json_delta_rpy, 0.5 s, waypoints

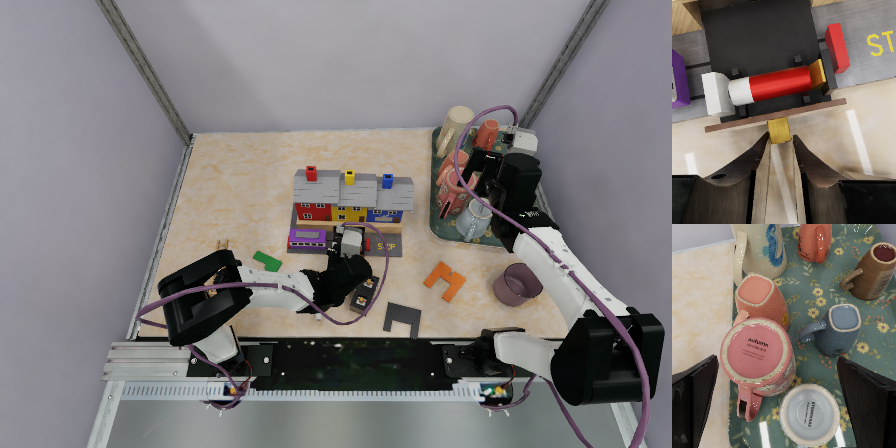R 401 -319 213, 92 -19 -33, -22 -97 -8, 89. L 246 20 28, 80 -21 -56, -25 -97 0, 15. Camera -110 21 863, 50 3 -87, 0 -100 -3

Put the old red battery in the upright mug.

{"right": {"position": {"x": -6.8, "y": 52.2, "z": 31.6}, "rotation": {"roll": -3.3, "pitch": 6.9, "yaw": 6.5}, "grip": 0.28}, "left": {"position": {"x": -8.4, "y": 6.1, "z": 9.4}, "rotation": {"roll": 0.3, "pitch": -0.2, "yaw": 0.8}, "grip": 0.28}}
